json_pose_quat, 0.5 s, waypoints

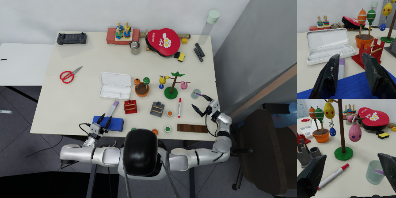R 324 -279 151, 69 71 -17, 72 -70 -1, 82. L 212 230 116, 92 -40 2, -40 -92 -2, 35. Camera -5 -18 1004, 35 2 -94, 6 -100 0
{"right": {"position": [0.324, -0.279, 0.151], "rotation": [0.253, -0.707, -0.295, -0.591], "gripper": 0.082}, "left": {"position": [0.212, 0.230, 0.116], "rotation": [0.140, 0.682, -0.150, 0.702], "gripper": 0.035}}

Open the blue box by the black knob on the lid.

{"right": {"position": [0.324, -0.279, 0.150], "gripper": 0.083}, "left": {"position": [0.129, 0.247, 0.086], "rotation": [0.061, 0.692, -0.049, 0.718], "gripper": 0.036}}
